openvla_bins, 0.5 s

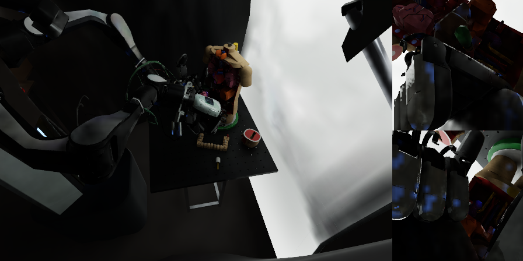R 33 -1 705, 14 23 96, -99 -1 14, 39, tips 51 111 75, 54 47 80, 28 80 14, 41 79 -2, 54 79 -14. L -6 -257 779, 46 -79 -41, 80 57 -19, 82, tips 34 -129 76, 36 -21 81, 23 -73 15, 37 -72 0, 52 -72 -12. Camera 630, -2 -65 -76

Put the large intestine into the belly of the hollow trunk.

121 136 145 139 131 141 97 128 128 128 128 128 128 128 128 128 128 128 128 128 128 128 128 128 128 128 128 128 223 128 128 128 128 128 128 128 128 128 128 128 128 128 128 128
